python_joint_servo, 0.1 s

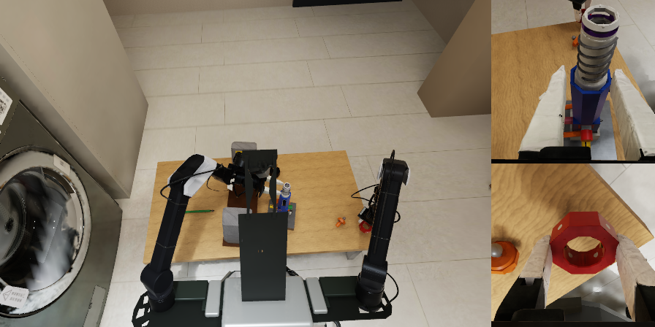R joints -27 113 -36 -13 13 21, 231 -453 307, 1 -2 -100, -71 -70 1, 50. L joints -37 120 -80 -8 -51 56, 323 -73 500, -22 -95 -23, -98 22 1, 38. Camera -189 39 1439, 56 1 -83, -3 -100 -3
right.servo_j([-0.473, 1.981, -0.628, -0.234, 0.222, 0.374])
right.gripper.move(0.050)
left.servo_j([-0.653, 2.092, -1.395, -0.146, -0.898, 0.978])
left.gripper.move(0.038)

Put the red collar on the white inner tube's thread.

right.gripper.move(0.009)
left.servo_j([-0.652, 2.085, -1.415, -0.119, -0.892, 0.839])
left.gripper.move(0.037)
